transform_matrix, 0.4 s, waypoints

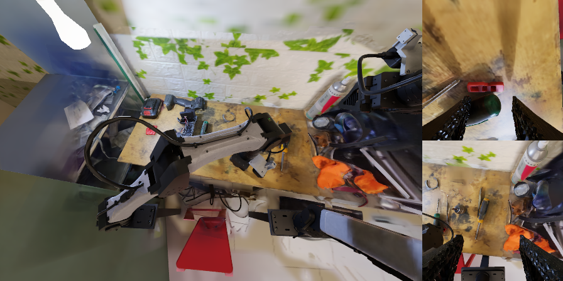R 274 -358 296, 43 0 -90, -3 -100 -1, 71. L 217 -106 26, 4 13 -99, -80 60 4, 52. Camera 34 -15 561, 45 5 -89, 4 -100 -3
right matrix: 0.900 -0.031 0.435 0.274 -0.033 -0.999 -0.003 -0.358 0.435 -0.012 -0.900 0.296; gripper: 0.071
left matrix: -0.602 -0.797 0.045 0.217 -0.787 0.602 0.132 -0.106 -0.132 0.044 -0.990 0.026; gripper: 0.052

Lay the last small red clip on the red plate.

right gripper: 0.070
left matrix: -0.594 -0.802 0.059 0.220 -0.796 0.597 0.099 -0.114 -0.115 0.012 -0.993 0.025
